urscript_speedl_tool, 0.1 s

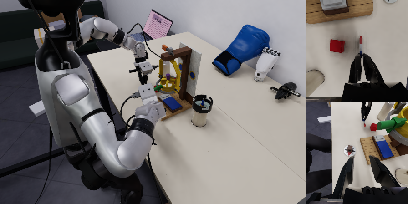R -13 502 545, -12 63 77, 94 -17 28, 36. L -46 545 766, 12 94 -32, -92 -2 -40, 6. Camera 585, 0 65 76, 100 1 0

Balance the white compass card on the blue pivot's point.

speedl(in_tool([0.001, -0.039, 0.037, -0.03, 0.17, 0.31]), a=5) # right
rq_move(144) # right
speedl(in_tool([0.000, 0.000, 0.000, 0.00, 0.00, 0.00]), a=5) # left
rq_move(255) # left
